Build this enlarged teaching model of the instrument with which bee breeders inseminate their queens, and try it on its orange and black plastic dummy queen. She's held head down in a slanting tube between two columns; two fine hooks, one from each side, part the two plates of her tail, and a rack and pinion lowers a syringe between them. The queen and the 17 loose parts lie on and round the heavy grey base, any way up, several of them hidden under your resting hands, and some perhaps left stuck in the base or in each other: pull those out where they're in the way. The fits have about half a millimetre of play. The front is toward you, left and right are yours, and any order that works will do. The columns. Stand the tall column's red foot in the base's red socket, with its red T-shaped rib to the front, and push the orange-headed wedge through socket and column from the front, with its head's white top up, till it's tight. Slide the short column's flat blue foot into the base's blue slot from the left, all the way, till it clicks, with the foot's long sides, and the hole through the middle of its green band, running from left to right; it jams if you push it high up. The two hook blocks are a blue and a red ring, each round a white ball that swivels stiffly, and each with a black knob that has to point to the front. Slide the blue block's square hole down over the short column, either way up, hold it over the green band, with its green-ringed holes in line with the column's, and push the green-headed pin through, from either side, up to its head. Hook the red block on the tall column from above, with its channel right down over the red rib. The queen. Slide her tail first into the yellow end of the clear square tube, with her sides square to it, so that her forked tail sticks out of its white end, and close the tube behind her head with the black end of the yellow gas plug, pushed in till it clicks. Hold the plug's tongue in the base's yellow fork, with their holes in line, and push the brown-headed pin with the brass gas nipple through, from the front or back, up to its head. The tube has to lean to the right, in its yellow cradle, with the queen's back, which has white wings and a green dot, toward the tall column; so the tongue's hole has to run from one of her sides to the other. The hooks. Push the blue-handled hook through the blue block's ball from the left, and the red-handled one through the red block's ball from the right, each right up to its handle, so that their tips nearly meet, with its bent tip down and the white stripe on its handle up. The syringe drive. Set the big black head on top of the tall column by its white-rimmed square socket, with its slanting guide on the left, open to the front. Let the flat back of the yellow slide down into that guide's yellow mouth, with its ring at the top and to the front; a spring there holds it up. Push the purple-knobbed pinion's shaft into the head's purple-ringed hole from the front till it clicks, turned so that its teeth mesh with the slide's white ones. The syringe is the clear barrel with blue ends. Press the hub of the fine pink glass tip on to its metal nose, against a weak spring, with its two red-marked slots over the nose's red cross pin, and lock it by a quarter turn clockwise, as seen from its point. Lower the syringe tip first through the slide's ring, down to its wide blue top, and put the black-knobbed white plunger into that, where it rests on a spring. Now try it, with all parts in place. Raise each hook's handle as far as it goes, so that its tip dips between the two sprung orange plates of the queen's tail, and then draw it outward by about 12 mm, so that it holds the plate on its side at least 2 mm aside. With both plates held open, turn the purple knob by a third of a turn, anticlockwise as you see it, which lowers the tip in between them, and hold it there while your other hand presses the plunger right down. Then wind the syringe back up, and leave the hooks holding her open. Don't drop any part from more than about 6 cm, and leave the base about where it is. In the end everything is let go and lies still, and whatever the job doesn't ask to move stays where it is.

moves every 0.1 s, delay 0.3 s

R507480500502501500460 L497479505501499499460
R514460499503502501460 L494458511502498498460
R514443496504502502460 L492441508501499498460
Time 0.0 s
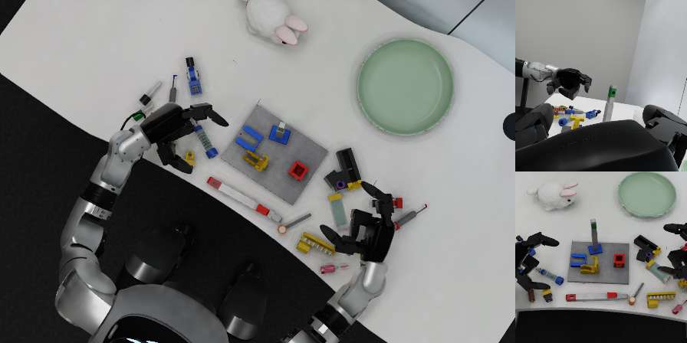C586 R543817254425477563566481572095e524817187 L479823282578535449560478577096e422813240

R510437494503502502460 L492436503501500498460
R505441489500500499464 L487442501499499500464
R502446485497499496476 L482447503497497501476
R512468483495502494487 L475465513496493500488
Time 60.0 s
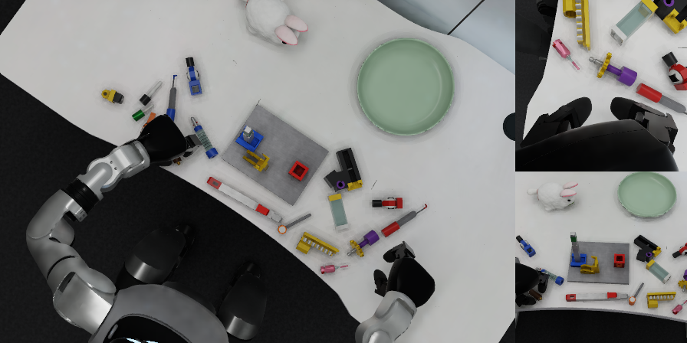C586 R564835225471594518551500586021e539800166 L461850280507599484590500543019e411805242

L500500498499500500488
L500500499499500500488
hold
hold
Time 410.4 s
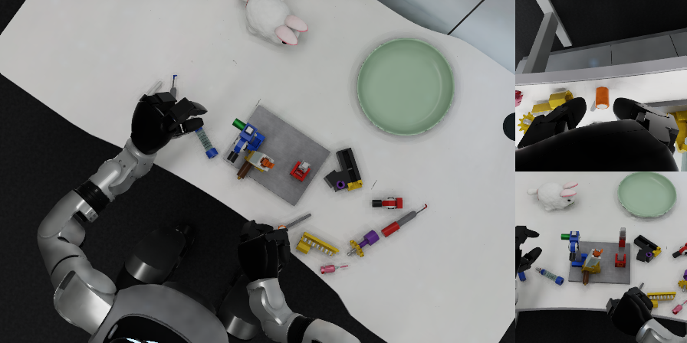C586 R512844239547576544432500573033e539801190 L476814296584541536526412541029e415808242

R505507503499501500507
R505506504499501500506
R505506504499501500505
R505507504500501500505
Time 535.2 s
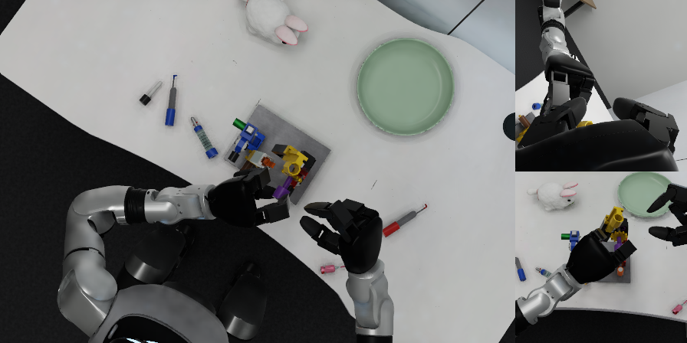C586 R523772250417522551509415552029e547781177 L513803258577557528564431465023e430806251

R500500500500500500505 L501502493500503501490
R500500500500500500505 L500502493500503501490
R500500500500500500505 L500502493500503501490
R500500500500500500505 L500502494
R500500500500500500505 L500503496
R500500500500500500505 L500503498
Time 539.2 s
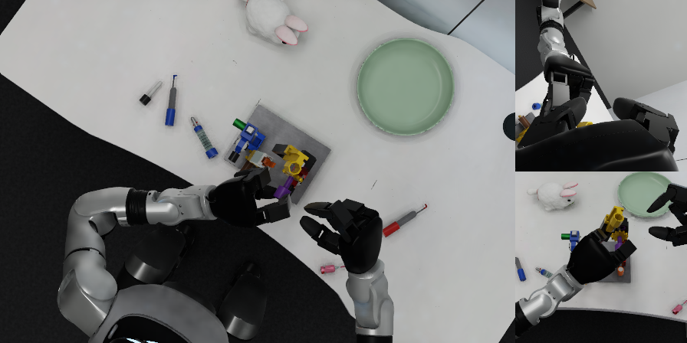C586 R523772250417522551509415552029e547781177 L514803258578555528562429466023e431807250

L503507500499502503490
L501507499499502503490
L500507498499501503490
L500506497499501502490
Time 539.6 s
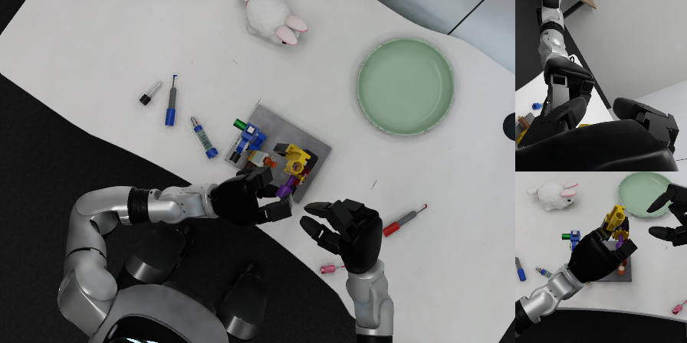C586 R523772250417522551509415552029e547781177 L515804259579555528562430465023e432807251

L500506497
L499506497499501502490
L499506497499501503490
L499506497499501503490
L499506497
L499506497
L500504497
L500503498
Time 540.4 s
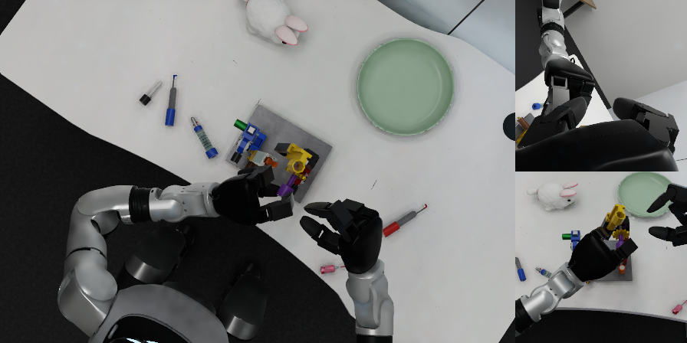C586 R523772250417522551509415552029e547781177 L515804259578556528562430465023e432806251

L500501498
hold
hold
hold
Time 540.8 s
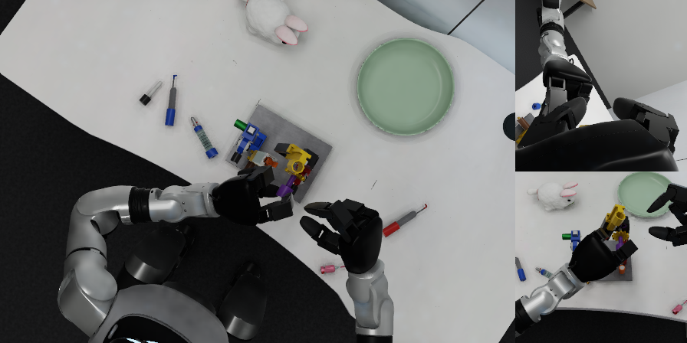C586 R523772250417522551509415552029e547781177 L515805259577557527564431465023e432807250

L499500496501500499490
L498500493501499499490
L501499493
L504497492
L505497495
L505497498
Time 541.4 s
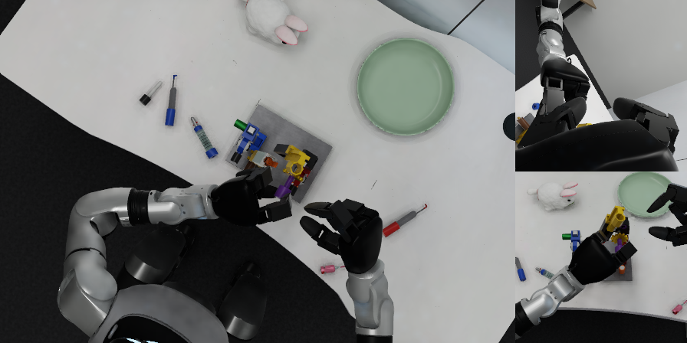C586 R523772250417522551509415552029e547781177 L514806258576558529565432467023e431807250

L504497501
L505496501
L504496499
L503496499
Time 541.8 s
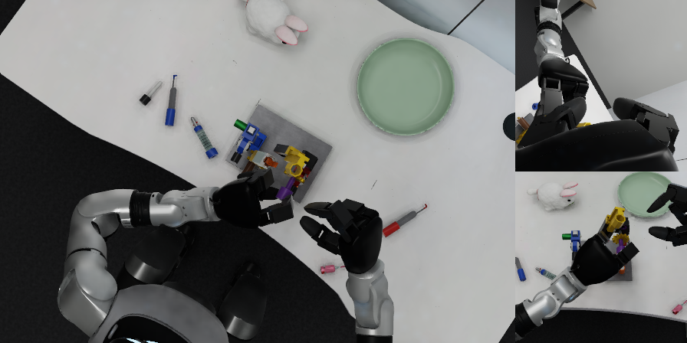C586 R523772250417522551509415552029e547781177 L515807258576558529565432467023e432808250

L502495499
L502495499
L502495499
L502495499
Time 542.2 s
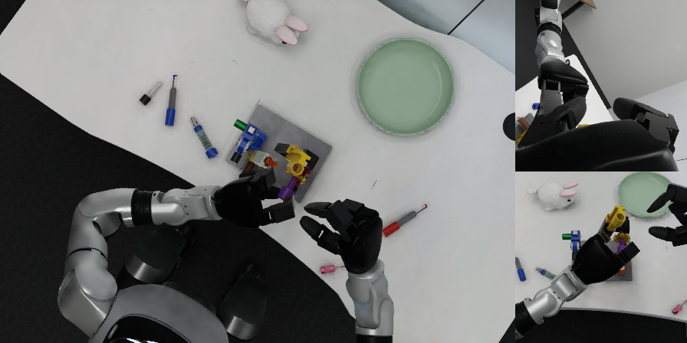C586 R523772250417522551509415552029e547781177 L515807258576558529565432466023e433808250

L501496499
L501496500
L501497500
L501498500
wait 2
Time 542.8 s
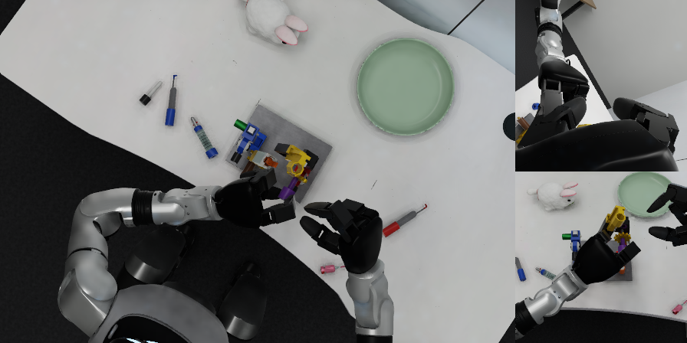C586 R523772250417522551509415552029e547781177 L516806258577557528564432465023e433807250

hold
L498499496501499499490
L496499492
L495498489
L495499487
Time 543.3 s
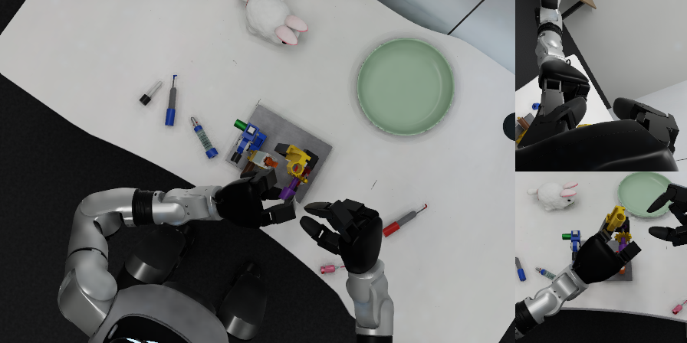C586 R523772250417522551509415552029e547781177 L516806258577557528563431465023e433808250

L495501488
L495501489
L495502489
L495502488
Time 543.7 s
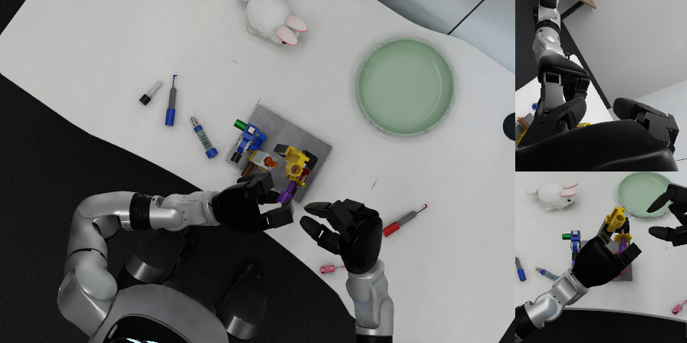C586 R523772250417522551509415552029e547781177 L515804256578555530563430466023e432808249

L496503491
L498503493
L499504495
L499505495
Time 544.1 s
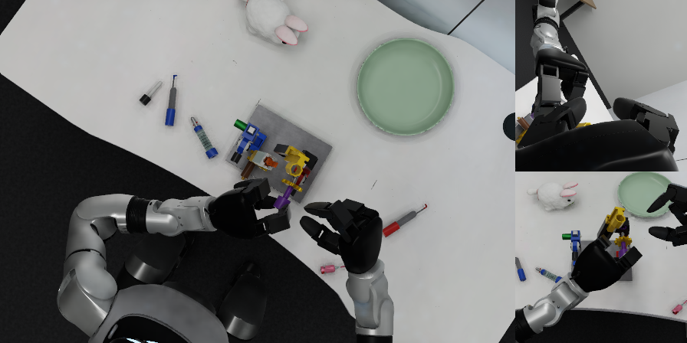C586 R523772250417522551509415552029e547781177 L513803253578555530562430466023e431809248

L499505495
L499504495
L499503496
L499502498
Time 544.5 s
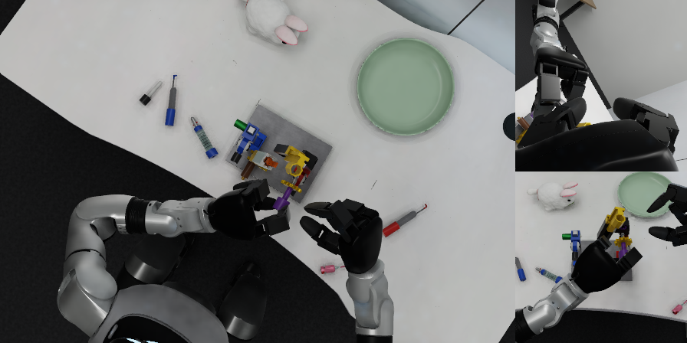C586 R523772250417522551509415552029e547781177 L513803253578555530563430466023e431809248

L500502499
hold
hold
hold
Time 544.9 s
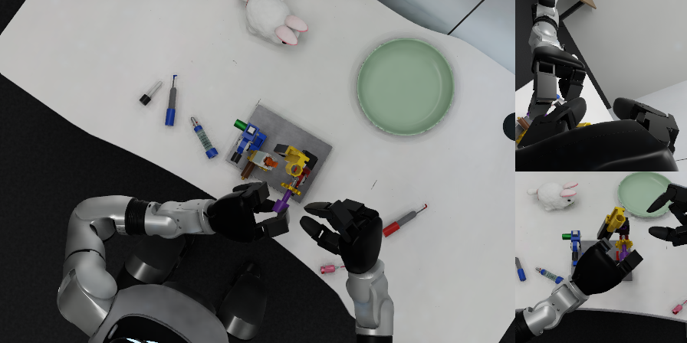C586 R523772250417522551509415552029e547781177 L513804252578556529563431465023e430810247

L500500500496499494490
L500500500493499487490
L500500501491499483490
L500499503491499482490
L500499503490500483490
L499499503490500483490
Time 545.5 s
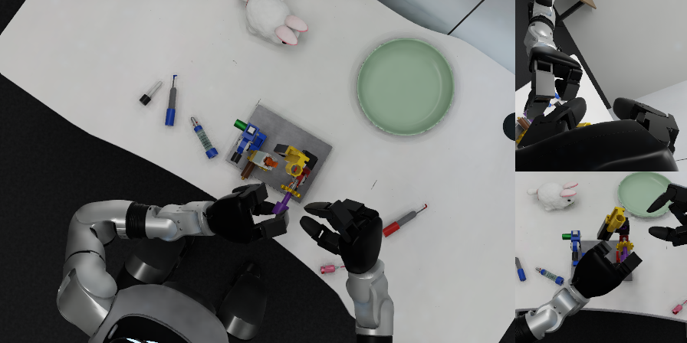C586 R523772250417522551509415552029e547781177 L513804251584548526555422470023e430812245

L499500502490500483490
L500501501489500483490
L500501501489501483490
L500501501489501483490
